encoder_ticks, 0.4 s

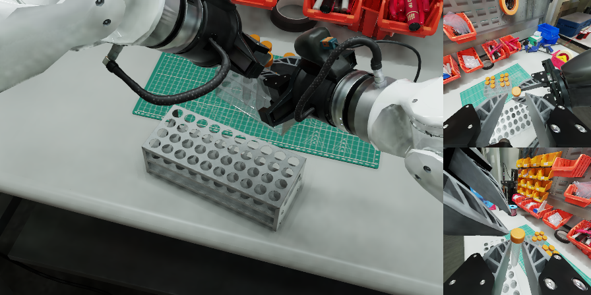R joints -4 -41 15 -109 89 36 -7, 530 52 238, 57 72 -40, 80 -60 6, 15. L joints -57 -41 34 -104 -130 47 8, 512 69 290, 55 -46 -70, -64 -77 -1, 31. Camera 13 0 765, 58 13 -80, 21 -98 0
2002,1585,2218,802,3059,2455,1970,15,1404,1585,2440,866,574,2581,2136,31

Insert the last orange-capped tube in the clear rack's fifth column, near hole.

2002,1585,2219,802,3059,2455,1970,1,1427,1566,2444,874,581,2555,2135,32
